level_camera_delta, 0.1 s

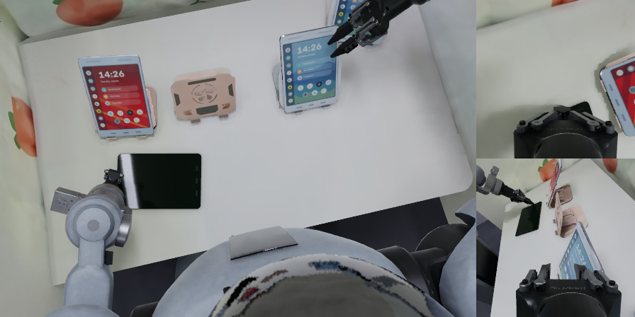R 201 824 393, -68 65 -33, -1 45 90, 40. L -297 995 142, -18 89 41, 32 -34 88, 0. Camera 1005, 0 98 18, 100 0 0

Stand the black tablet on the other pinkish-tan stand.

R500501501500500500501 L512499503500505500500
